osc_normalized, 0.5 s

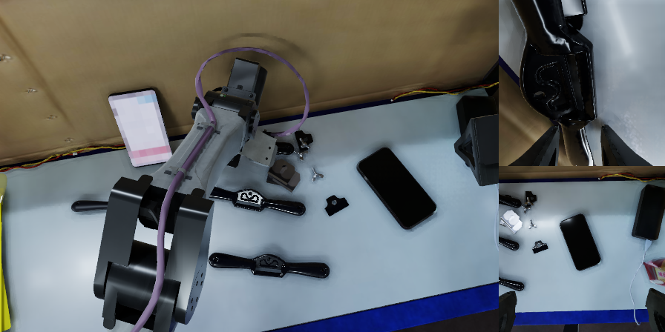R 276 -276 318, 47 -1 -88, -1 -100 1, 90. L 499 29 19, 38 11 -92, -85 44 -30, 29. Camera 112 50 739, 41 -8 -91, -19 -98 0

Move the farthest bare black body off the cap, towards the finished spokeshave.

[0.000, 0.000, 0.000, 0.000, 0.000, 0.000, -1.00, 0.006, -0.002, -0.019, 0.000, 0.000, 0.000, 0.37]
